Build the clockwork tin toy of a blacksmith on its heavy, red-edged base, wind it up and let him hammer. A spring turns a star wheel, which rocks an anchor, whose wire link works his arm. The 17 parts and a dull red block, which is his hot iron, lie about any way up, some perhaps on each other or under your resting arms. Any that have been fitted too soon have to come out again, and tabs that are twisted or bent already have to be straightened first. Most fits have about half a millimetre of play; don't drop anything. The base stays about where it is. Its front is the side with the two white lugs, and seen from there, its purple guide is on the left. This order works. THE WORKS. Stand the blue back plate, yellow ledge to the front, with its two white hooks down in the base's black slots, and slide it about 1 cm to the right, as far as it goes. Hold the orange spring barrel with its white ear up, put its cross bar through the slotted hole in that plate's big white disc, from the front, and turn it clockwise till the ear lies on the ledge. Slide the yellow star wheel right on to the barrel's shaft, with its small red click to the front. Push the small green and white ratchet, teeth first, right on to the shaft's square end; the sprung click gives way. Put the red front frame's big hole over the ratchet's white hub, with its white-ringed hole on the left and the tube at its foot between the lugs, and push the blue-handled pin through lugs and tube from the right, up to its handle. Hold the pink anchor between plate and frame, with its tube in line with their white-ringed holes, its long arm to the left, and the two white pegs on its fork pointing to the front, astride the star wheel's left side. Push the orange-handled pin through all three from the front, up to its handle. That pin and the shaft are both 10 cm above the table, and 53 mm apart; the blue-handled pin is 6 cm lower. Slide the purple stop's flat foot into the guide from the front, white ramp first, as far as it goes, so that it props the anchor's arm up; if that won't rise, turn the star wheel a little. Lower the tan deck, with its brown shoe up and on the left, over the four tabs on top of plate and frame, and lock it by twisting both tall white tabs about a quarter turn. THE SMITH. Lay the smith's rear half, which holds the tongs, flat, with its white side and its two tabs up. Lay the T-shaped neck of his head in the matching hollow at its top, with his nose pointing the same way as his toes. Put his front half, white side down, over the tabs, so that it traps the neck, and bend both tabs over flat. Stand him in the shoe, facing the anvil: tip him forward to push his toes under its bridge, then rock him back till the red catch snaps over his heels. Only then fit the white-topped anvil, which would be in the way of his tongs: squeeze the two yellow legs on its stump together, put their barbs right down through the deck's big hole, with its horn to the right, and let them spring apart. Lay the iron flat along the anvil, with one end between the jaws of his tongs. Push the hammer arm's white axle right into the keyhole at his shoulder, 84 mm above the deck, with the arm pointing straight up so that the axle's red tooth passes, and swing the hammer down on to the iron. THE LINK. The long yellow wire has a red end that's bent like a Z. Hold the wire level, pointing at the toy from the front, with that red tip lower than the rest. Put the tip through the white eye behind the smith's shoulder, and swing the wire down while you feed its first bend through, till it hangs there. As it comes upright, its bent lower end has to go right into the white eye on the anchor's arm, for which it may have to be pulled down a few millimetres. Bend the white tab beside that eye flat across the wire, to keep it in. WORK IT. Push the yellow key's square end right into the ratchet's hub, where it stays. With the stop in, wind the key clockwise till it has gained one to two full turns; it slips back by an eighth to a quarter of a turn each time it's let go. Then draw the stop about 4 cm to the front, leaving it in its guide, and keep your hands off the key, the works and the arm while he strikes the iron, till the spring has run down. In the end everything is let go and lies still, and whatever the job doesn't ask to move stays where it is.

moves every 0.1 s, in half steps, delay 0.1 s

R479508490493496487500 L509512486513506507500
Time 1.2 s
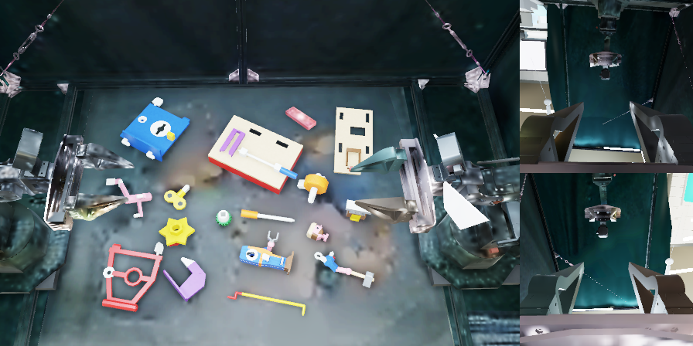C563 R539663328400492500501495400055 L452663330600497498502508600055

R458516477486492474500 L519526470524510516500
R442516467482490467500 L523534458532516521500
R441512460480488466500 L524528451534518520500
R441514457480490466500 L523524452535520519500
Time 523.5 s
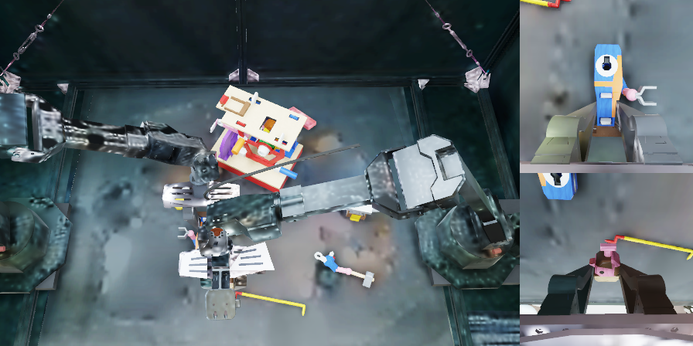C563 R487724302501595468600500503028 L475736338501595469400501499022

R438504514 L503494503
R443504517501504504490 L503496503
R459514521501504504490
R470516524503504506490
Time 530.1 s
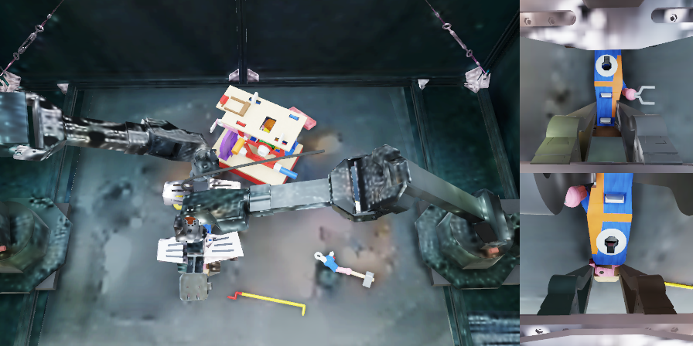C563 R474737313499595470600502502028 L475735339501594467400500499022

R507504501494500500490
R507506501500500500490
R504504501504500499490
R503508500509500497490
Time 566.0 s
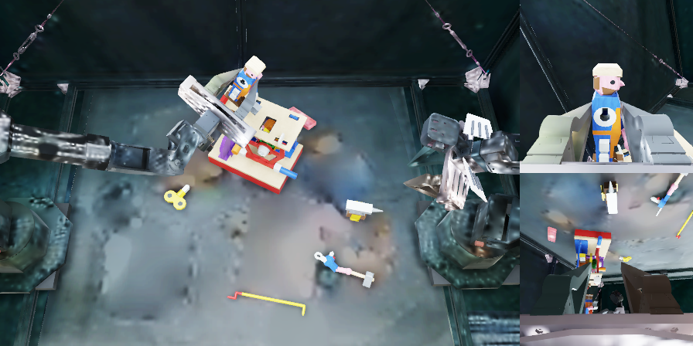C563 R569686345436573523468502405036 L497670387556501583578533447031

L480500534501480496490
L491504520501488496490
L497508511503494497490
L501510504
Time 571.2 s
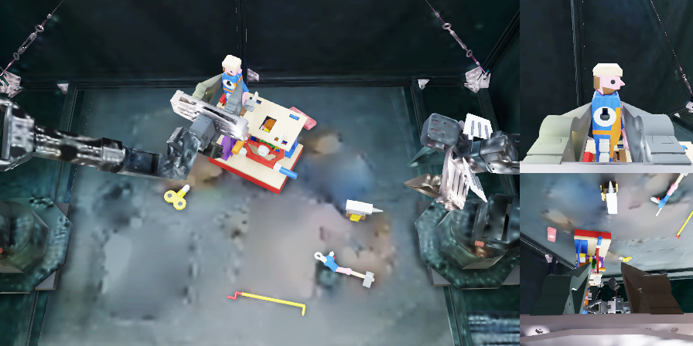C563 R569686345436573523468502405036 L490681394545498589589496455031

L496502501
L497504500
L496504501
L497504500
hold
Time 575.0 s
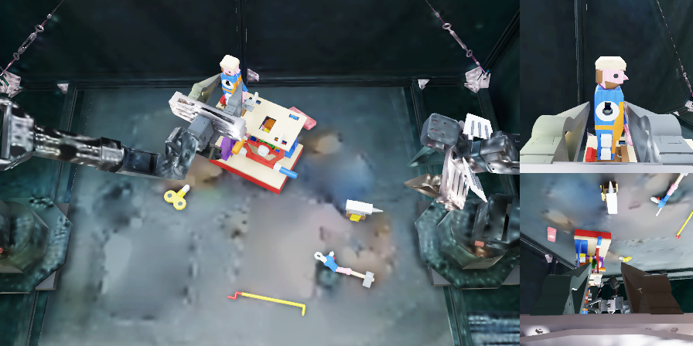C563 R569686345436573523468502405036 L490683395545500589589494455040

L501486499
L503486497
L503486497
L504490499
L504490499
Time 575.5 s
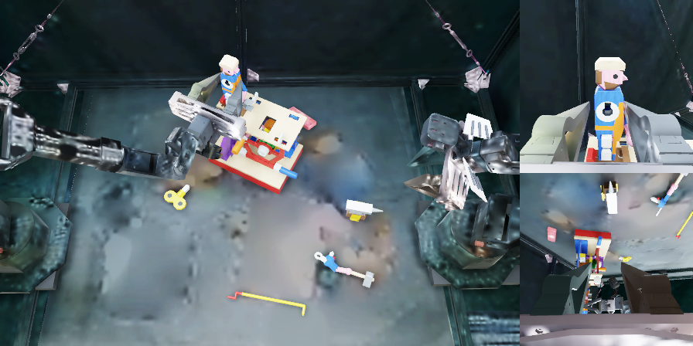C563 R569686345436573523468502405036 L489683395545500589589495455040

L503490497
L501494499
L501496499
L501496499
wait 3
R489530503500496494520 L493498487
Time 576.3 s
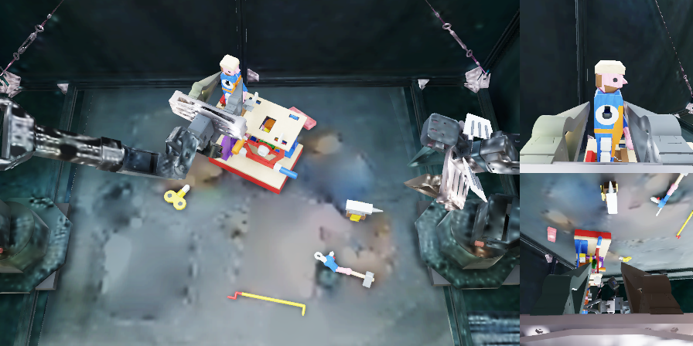C563 R569686345436573523468502405036 L490682395545499589589494455040

R477556503500492492520 L487498476
R476564501499492490511 L488502470
R480568500496492490500 L482510462
R482578498497490489500 L475512455
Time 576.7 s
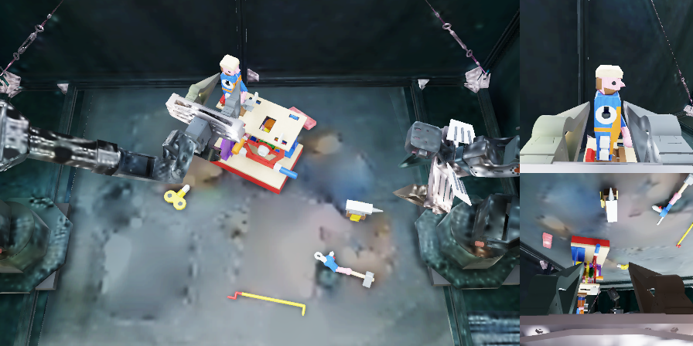C563 R565694345438576520472503404054 L488680392545498589589493455040

R486570500496492490500 L475512457
R491568503496496490500 L485510470
R497566503497498491500 L490512487
R500562503497498491500 L494512497
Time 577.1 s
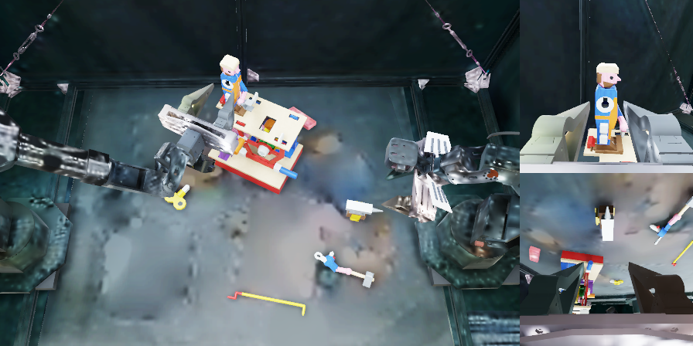C563 R563706345442580515477502403054 L486680386545498589589493455040

R500542503 L496512499
R503534503497500497500 L496512499
R504532501497500497500 L496512499
R506530503 L496510499
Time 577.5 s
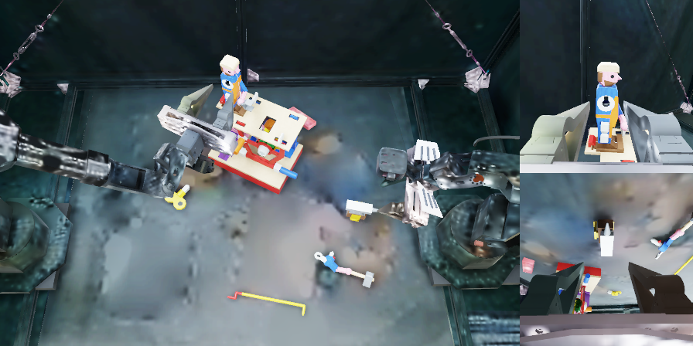C563 R563714345445582513480502402054 L485680386545498589589493455040

R507526501499502496500 L499508499
R506524503 L499504499
R504522501
R504520501500500497500
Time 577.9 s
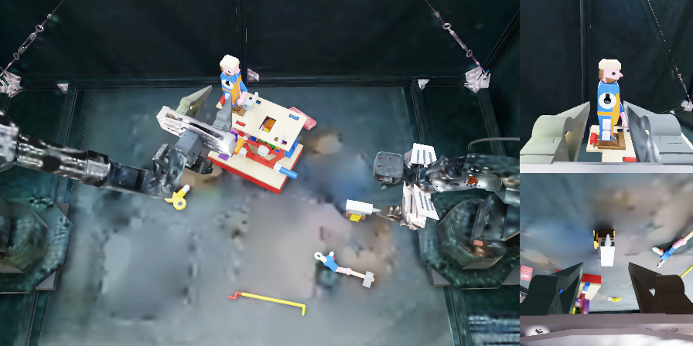C563 R563718345446583513480502402054 L485681386545498589589494455040

R504520499
R504516499
R504510499
R503504500
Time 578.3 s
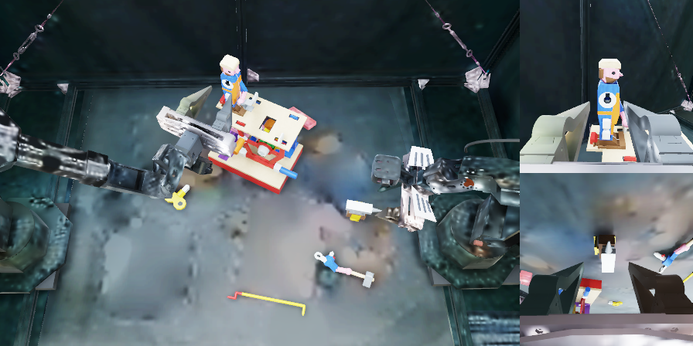C563 R563721345447584513480502402054 L485681386545499589589494455040

R504504499
R504504499
R503502500
R500500500
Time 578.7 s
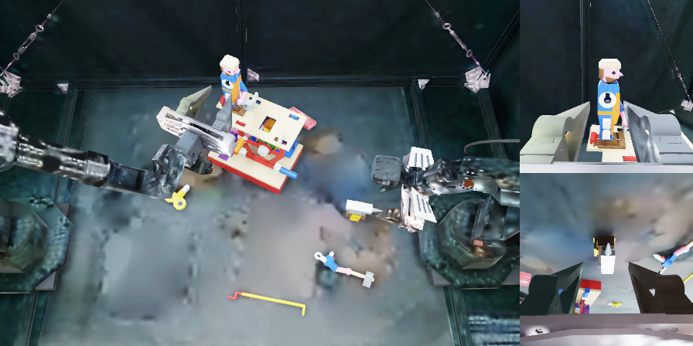C563 R564721345448584512480502402054 L485681386545499589589494455040

hold
hold
R491520503
R480538506
R472548505
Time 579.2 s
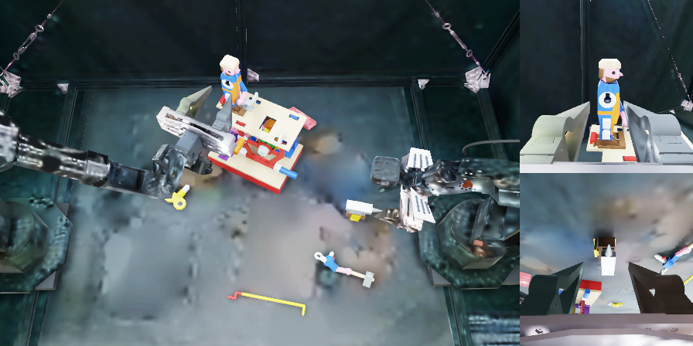C563 R563723346447584513479502402054 L485681386545499589589494455040

R473546504
R479536501
R483530500
R486526500
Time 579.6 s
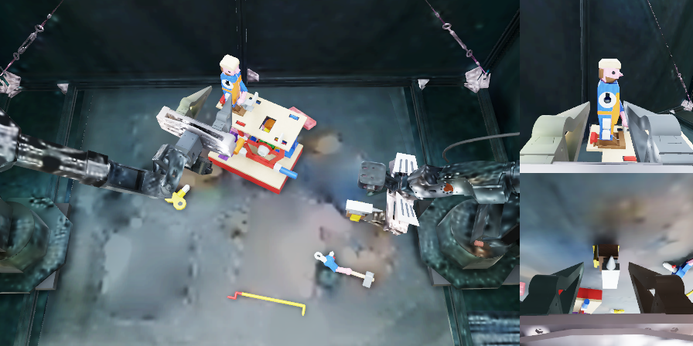C563 R559730347447584513479502402054 L485681386545499589589494455040

R487522498
R490518499
R493512499
R493510499
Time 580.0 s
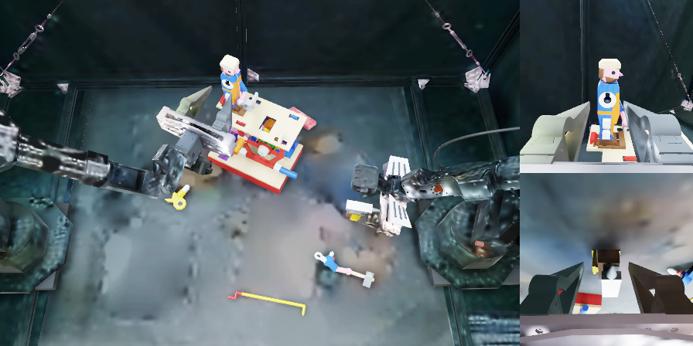C563 R557734347448584513480502402054 L485681386545499589589494455040

R492512497
R492514497
R492512497
R494506497
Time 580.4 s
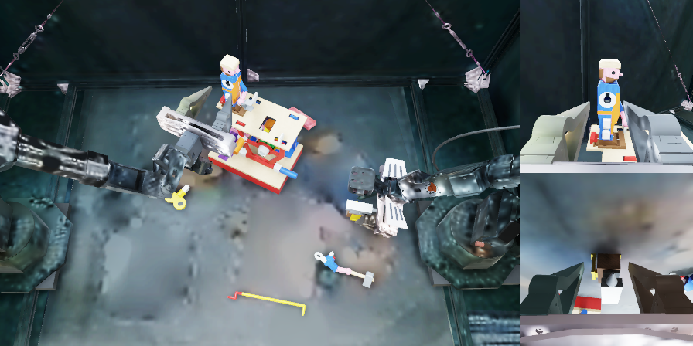C563 R556736348448584513480503402054 L485681386545499589589494455040

R494500497
R494498497
R497498497
R497498497
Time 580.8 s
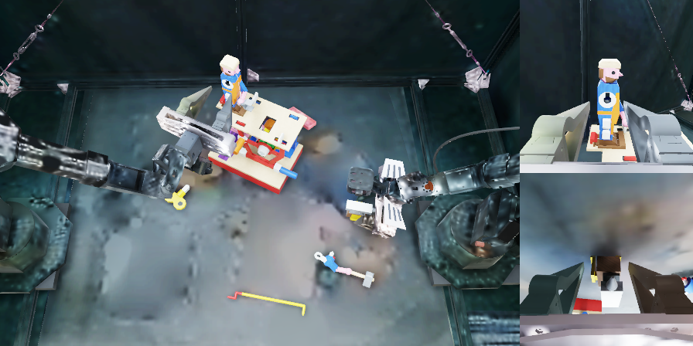C563 R556737348448585513479502402054 L485681386545499589589494455040

R496498499
R497498497
R497498497
hold
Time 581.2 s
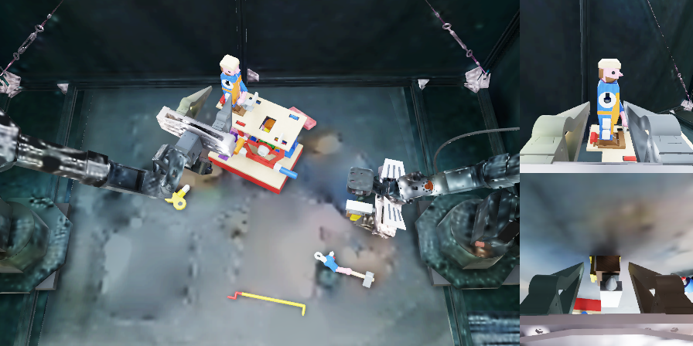C563 R555737347448584512479502402054 L485681386545499589589494455040

hold
hold
hold
R499498501500500500460
R499498501500500500460
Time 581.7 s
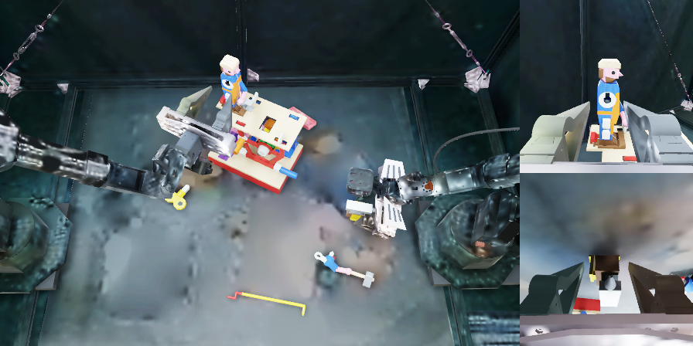C563 R555737347448584512480502402048 L485681386545499589589494455040

R499498501500500500460
R499498501500502500476
R499500501500502500476
R499500501500500500476
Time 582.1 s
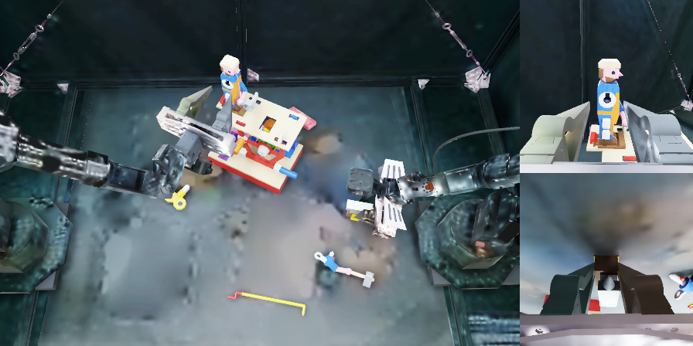C563 R556737347448585512480502402025 L485681386545499589589494455040

hold
hold
hold
hold
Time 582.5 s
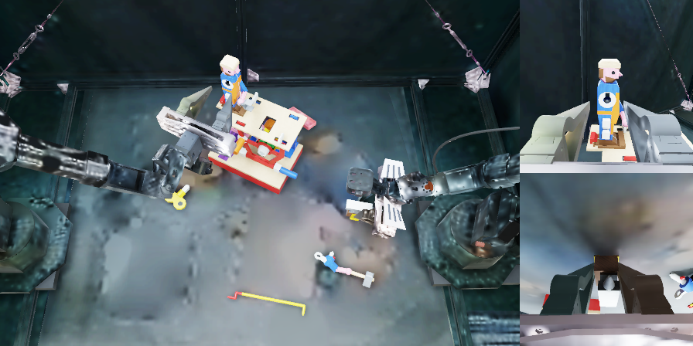C563 R555737347448584512480502402025 L485681386545499589589494455040

hold
R499482496 L520494478504514510500
R501472499 L517494478504514510500
R500446500 L527488462506520514500
R489432508506494500490 L529484458510522516500
R476426518506496500490 L533480451511526517500
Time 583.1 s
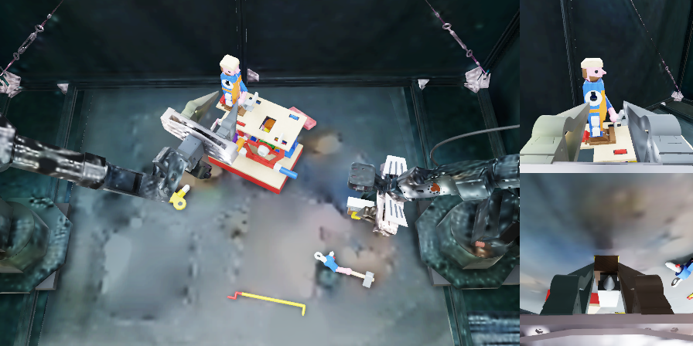C563 R555733347448585511477499403025 L488681382552500586586501448040

R472434520 L527484456508524514500
R463438528500504500490 L523484458508522514500
R456440535499508501490 L520484458511522514500
R449438539499510501490 L522484456511522514500
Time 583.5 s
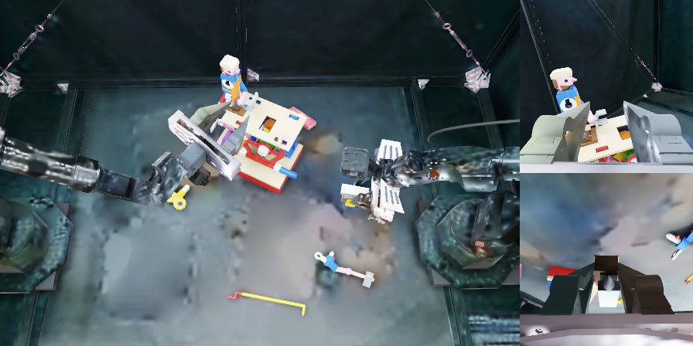C563 R549720350448585512479501402025 L494679373565501576575514435040

R450438541499508501490 L520484455511522514500
R452438542500508500490 L519486453513522516500
R453436546501510501490 L517486452514522514500
R453436546500510503490 L516486453515522513500
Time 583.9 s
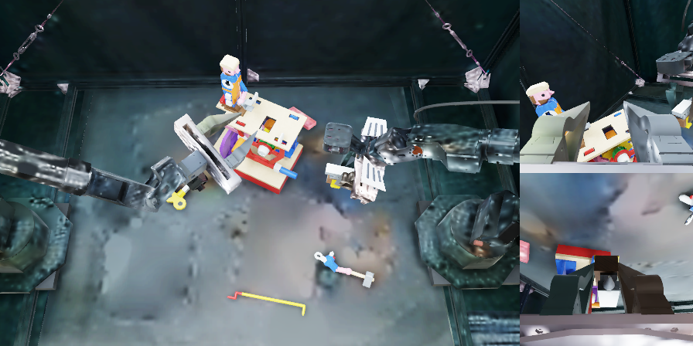C563 R541710356449585513475500403025 L498677365575503566563526427040

R454434548500510503490 L515486452514522511500
R456434549501512501490 L515486452515522513500
R471456534501508501490 L509488469508514509500
R466458534501508501490 L506488469511514509500
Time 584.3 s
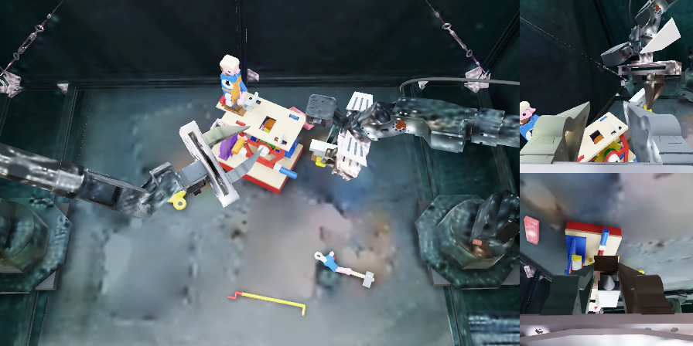C563 R533700363450585516470500405025 L501676357583504556551537422040

R459452541500512503490 L507488462513518510500
R453446546500512503490 L507486453515520510500
R447450549501514501490 L507488448518522513500
R440456550501514501490 L506488441521526513500
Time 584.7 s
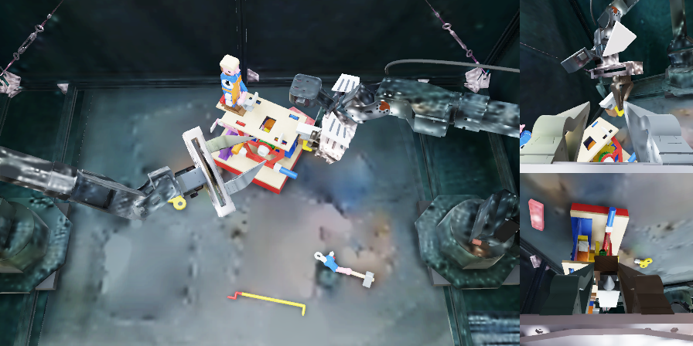C563 R526694369452586518465500406025 L502674350588506547539546420040

R453466538503512503490 L505488453517520509500
R452472534503512503490 L502490451520522511500
R445472535503512503490 L500488443524526513500
R442488532503510503490 L498486432527530513500
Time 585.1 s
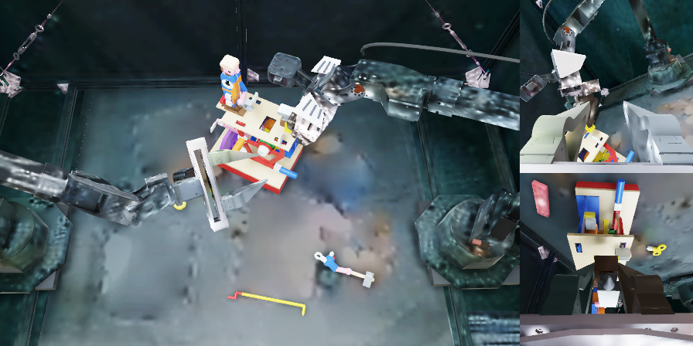C563 R517690376454586522457500410025 L504672340593508535524558422040

R446502525503506503490 L496490428530532513500
R456522518 L492492429531532512500
R465532515503502506490 L491492431531530512500
R477516508503500506490 L486492432531530512500
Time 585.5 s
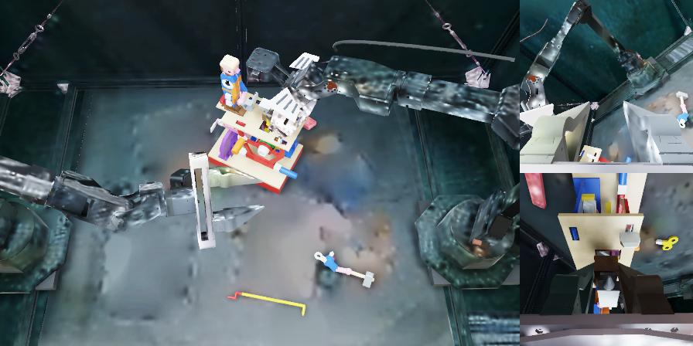C563 R510694381456586524453501411025 L503671329598510519507570429040

R489500503 L485494433531530512500
R496492499 L482494433531530509500
R499488499 L481496438532530507500
R499486499 L476498439534530506500
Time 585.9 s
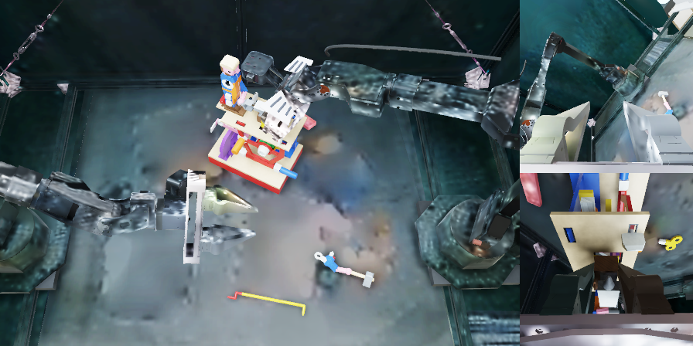C563 R507697382455586525453501412025 L500670316599515501488583446040

R499486499 L476500442534530506500
R499488499 L485500462523520503500
R500488497 L485498467520516503500
R500490497 L485500470520516503500
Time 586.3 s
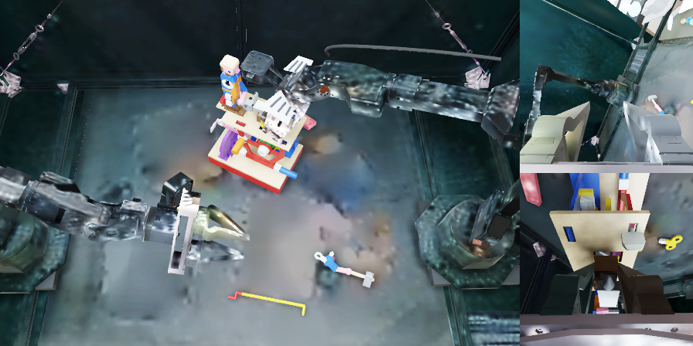C563 R507697382455586525453501412025 L497669306597519488478590463040

R501492499 L482500467520518503500
L487502479514512500500
L490500484511510500500
L492502486511508500500
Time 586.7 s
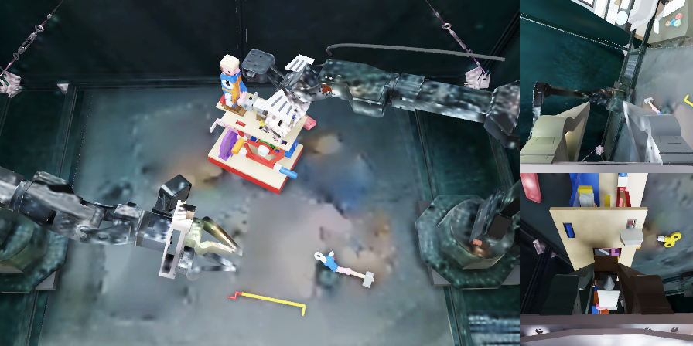C563 R507695382454585525453501412025 L494669301596522481474593475040

L490500484511508500500
L492500486511508500500
L490502487511508500500
L490502487511508500500
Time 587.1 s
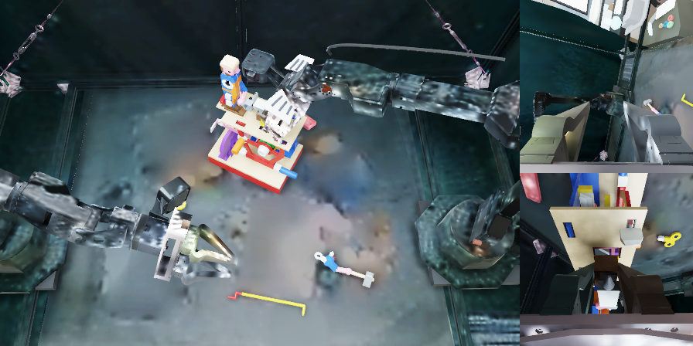C563 R507695382454585525453501412025 L493669299595523478473594481040

L493504490510508501500
L497500494507504501500
hold
hold
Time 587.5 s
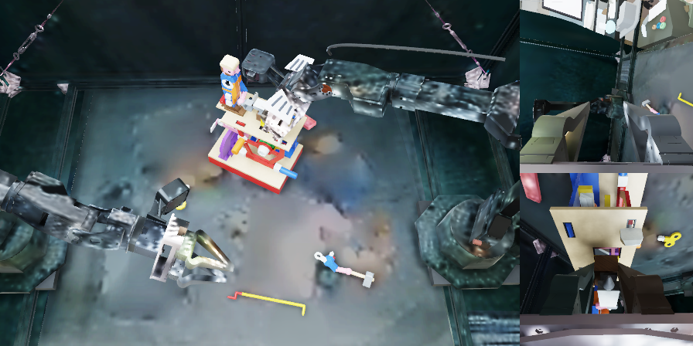C563 R507695382454585525453501412025 L491670297594525475471595487040

L501496501
L503496500
L503496500
L503496500
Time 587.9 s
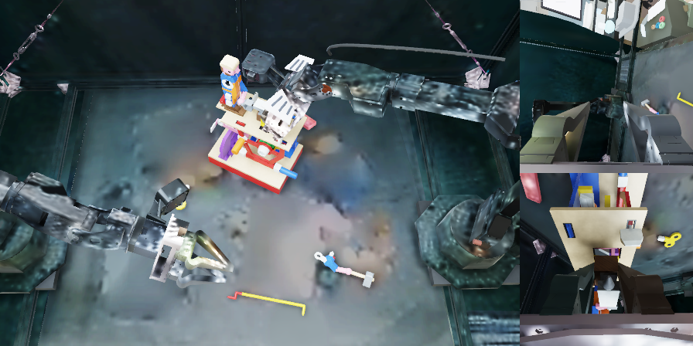C563 R507695382454585525453501412025 L491670297593526475471595487040

L503496500
L503496500
L503496500
hold
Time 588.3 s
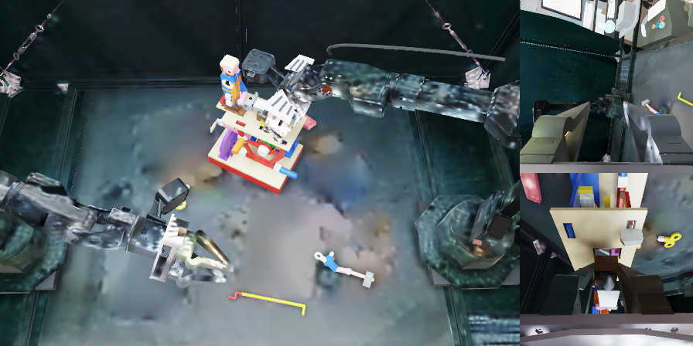C563 R507696382454585525453501412025 L491670297594526475471595487040

hold
hold
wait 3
L487504484511512500500
L475506466524522502500
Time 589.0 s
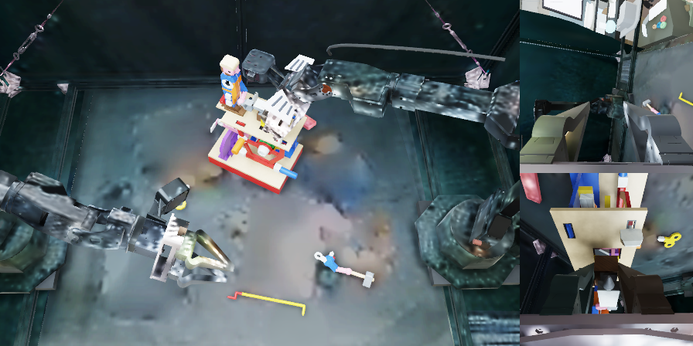C563 R507696382454585525453501412025 L491670296593525475471595488040

L462504456531528500500
L458504454534530500500
L455506457534530500500
L454510461534530500500
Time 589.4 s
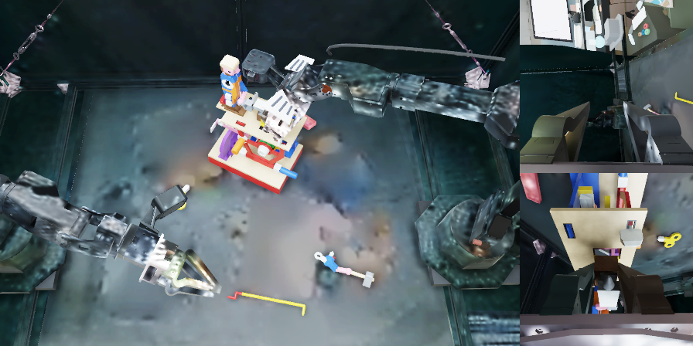C563 R507696382454585525453501412025 L486670289589531465471595511040

L452510466533530499500
L451512467533530499500
L449516471533530499500
L449520471531530500500
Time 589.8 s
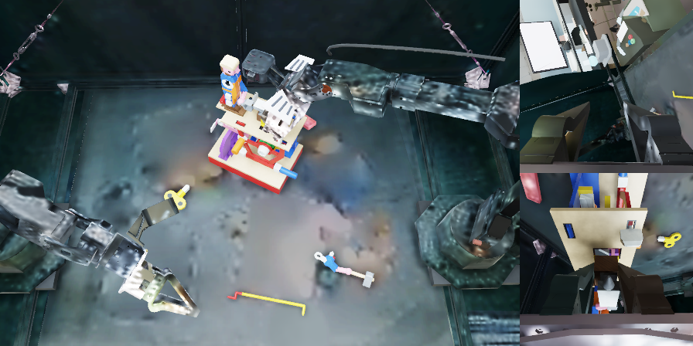C563 R507696382454585525453501412025 L479670283582537457478591536040

L448522476531528500500
L448522476531528500500
L448522481534530497500
L448520484534530497500
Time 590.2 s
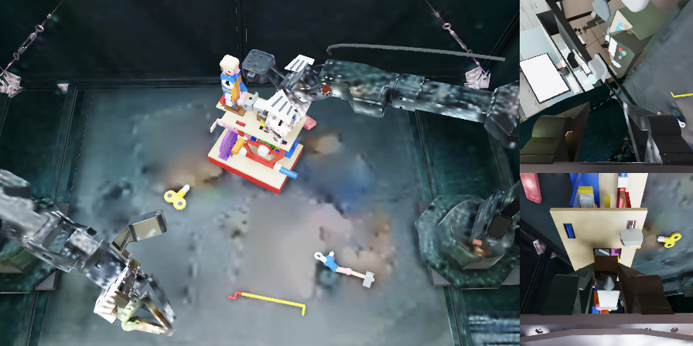C563 R507696382454585525453501412025 L471672278575544451488582556040

L448522487534528497500
L448522490534528497500
L448524493535530496500
L449526494534530497500
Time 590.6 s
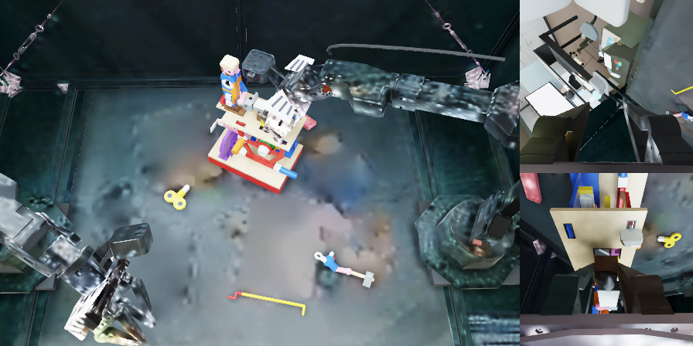C563 R507696382454585525453501412025 L464673275568551448501571570040

L451526498534530497500
L449526500533530496500
L450524504533528496500
L450524504533528496500
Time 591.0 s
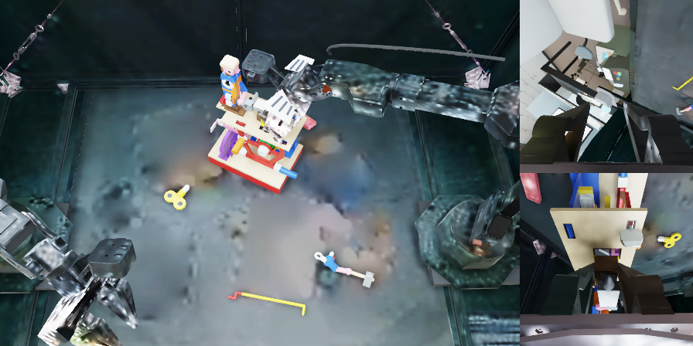C563 R507696382454585525453501412025 L455676274560560447521553583040

L450524507533528496500
L452526508533530496500
L453526512533530496500
L455526514534528497500
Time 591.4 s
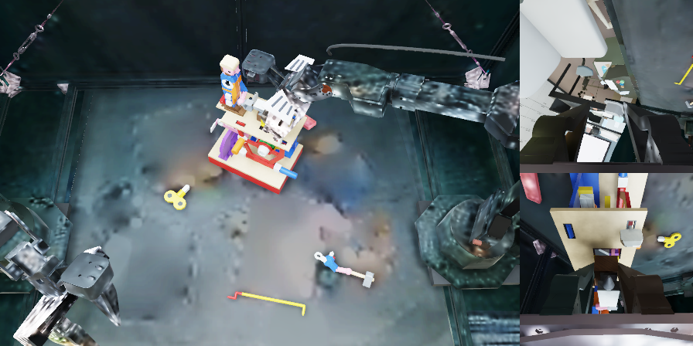C563 R507696382454585525453501412025 L447678274554567449539534586040

L469520511523518500500
L472520511520516500500
L473520513520516497500
L472520514521516499500
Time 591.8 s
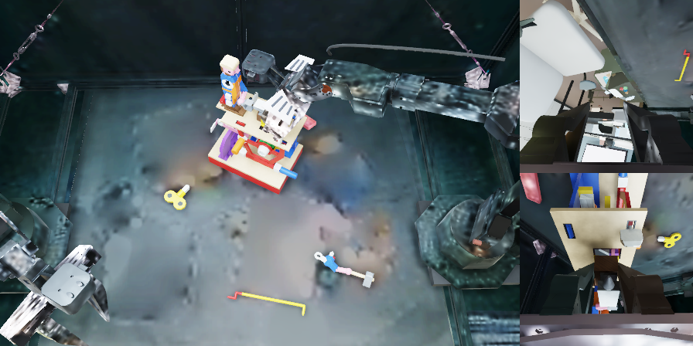C563 R507696382454585525453501412025 L442679276550572452551520584040

L479516510514510500500
L483518508513510502500
L482518510513510502500
L480520511514510503500
